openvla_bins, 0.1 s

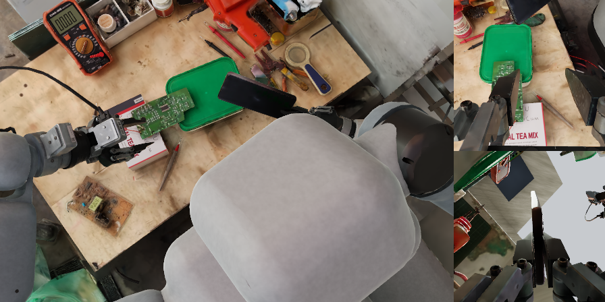R 129 -90 1251, -94 -30 -12, -17 77 -62, 9. L -161 -35 1116, 67 -18 72, 37 92 -12, 43. Camera 1368, 0 -15 -99

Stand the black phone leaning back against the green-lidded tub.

118 130 125 139 134 120 0 133 124 129 127 129 138 108
